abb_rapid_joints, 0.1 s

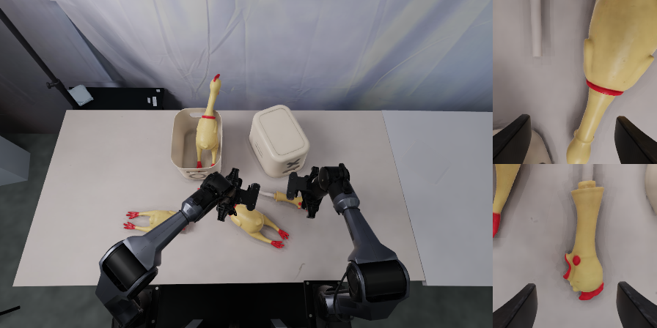R joints 6 98 -66 7 62 -78, 313 -246 131, 5 9 -99, 98 -20 3, 61. L joints -44 113 -90 1 62 63, 314 -1 140, 17 -12 -98, -94 29 -20, 65. Camera 76 -26 974, 39 -3 -92, -2 -100 2
T_ROB_R: MoveAbsJ [5.7,97.5,-65.7,7.2,62.2,-77.8], vmax, fine, tool0;
T_ROB_R: g_MoveTo 61.0;
T_ROB_L: MoveAbsJ [-43.8,112.7,-90.2,1.2,62.1,62.5], vmax, fine, tool0;
T_ROB_L: g_MoveTo 65.4;

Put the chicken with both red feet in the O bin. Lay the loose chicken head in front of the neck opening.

T_ROB_R: g_MoveTo 59.8;
T_ROB_L: MoveAbsJ [-52.1,112.5,-83.3,12.8,62.6,63.7], vmax, fine, tool0;
T_ROB_L: g_MoveTo 65.8;
